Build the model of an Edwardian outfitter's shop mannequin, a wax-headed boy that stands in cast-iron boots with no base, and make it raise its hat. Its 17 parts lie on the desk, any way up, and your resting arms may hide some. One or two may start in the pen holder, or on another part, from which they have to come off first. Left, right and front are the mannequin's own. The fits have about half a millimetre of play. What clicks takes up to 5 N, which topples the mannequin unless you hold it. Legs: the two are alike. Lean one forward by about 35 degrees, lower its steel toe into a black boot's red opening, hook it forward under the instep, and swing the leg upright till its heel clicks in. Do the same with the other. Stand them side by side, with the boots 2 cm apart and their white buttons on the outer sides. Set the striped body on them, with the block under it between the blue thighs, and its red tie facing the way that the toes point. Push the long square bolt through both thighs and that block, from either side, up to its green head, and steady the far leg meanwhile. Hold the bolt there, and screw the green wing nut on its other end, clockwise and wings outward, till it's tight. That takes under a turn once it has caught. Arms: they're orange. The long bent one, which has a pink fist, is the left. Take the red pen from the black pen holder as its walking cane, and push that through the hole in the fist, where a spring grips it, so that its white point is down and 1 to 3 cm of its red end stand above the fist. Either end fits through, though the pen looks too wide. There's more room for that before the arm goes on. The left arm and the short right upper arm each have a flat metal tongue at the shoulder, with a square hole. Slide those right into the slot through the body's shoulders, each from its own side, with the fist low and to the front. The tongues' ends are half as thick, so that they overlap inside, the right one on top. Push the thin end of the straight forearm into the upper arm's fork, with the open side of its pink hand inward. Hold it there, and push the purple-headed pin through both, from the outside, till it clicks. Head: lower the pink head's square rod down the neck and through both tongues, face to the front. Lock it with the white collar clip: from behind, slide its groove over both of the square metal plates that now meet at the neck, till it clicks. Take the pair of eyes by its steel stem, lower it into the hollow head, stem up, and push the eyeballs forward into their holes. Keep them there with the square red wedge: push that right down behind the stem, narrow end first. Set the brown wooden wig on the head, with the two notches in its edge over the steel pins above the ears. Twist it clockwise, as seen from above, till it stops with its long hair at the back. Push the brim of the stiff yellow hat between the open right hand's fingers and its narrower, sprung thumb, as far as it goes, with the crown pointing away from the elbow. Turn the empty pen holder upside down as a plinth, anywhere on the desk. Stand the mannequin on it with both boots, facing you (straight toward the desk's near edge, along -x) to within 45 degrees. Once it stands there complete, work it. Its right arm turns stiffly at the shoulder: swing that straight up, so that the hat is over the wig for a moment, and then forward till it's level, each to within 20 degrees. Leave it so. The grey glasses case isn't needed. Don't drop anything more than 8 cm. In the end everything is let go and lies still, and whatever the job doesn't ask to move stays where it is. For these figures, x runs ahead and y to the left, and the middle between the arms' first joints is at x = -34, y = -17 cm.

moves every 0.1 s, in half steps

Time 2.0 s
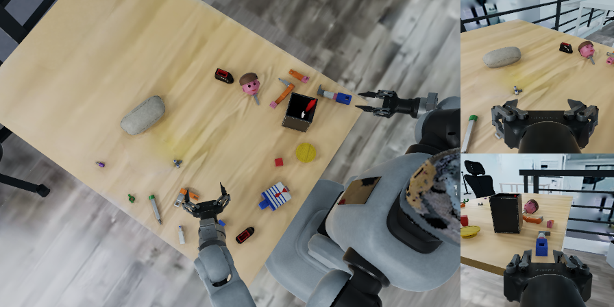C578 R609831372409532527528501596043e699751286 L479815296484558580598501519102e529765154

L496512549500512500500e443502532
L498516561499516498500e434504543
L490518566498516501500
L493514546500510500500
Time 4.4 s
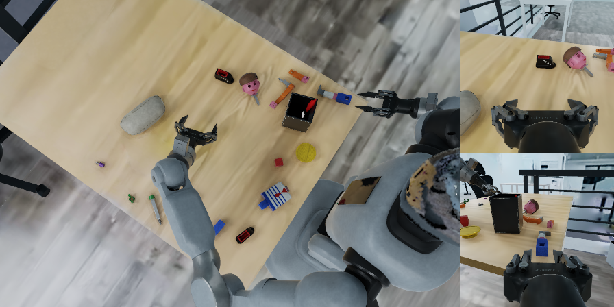C578 R609831372409532527528501596043e700750287 L477827354524559577595501470102e495772215

L498504513
L498502513
L497504511500502500500
L500502508
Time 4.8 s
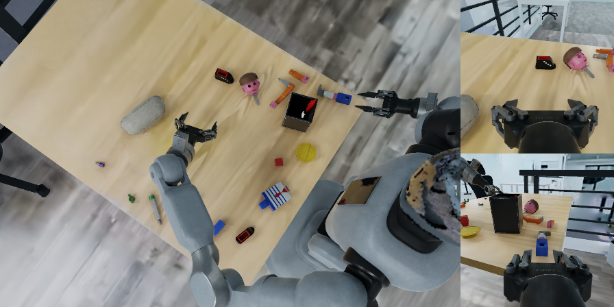C578 R609831372409532527528501596043e700750287 L477828357526559577595500468102e495772218

hold
hold
hold
R506498498497500489500
R510494497493502477500
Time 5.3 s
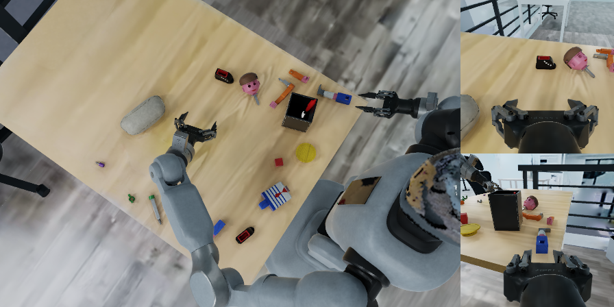C578 R611832372411538527529502596043e701747287 L477828357526559577595500468102e495771218

R508484498494502473500
R503482497494500473500
R495488497496500480500
R487494500498498486500
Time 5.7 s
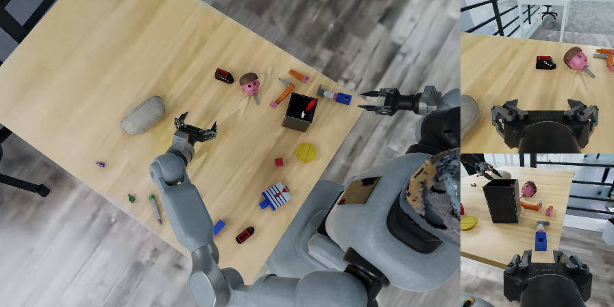C578 R612831372420554526531501595043e704738286 L477828357526559577595500468102e495771218

R486500502497500489500e510484518
R490498503500500494500e507488515
R493496498
hold
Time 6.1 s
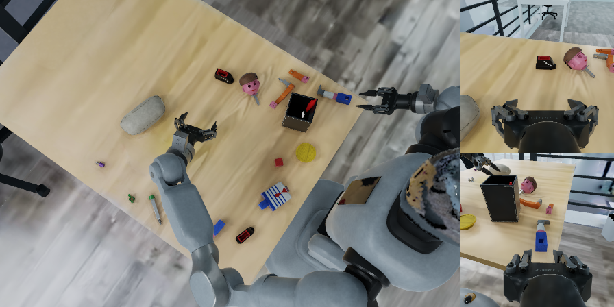C578 R610831372422557526531500595043e705737288 L477828357526559577595500468102e495771218

hold
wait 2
R485510505
R475518508
R476514505
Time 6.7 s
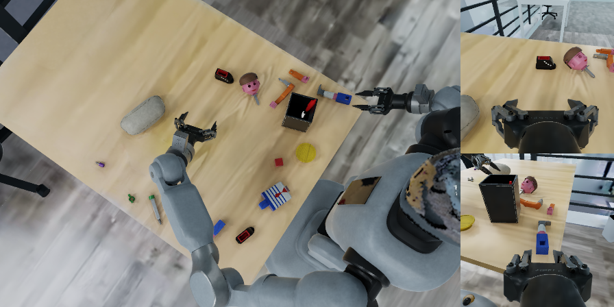C578 R607832373422557525531500595043e704739290 L477828357526559577595500468102e495771218

R483514505
R485514507
R485512507
R487510506
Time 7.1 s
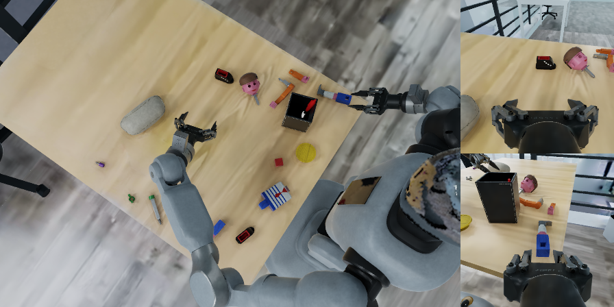C578 R604835373422557525531500595043e704742291 L477828357526559577595500468102e495771218

R491508505
R491506505
R491508505
R490508503
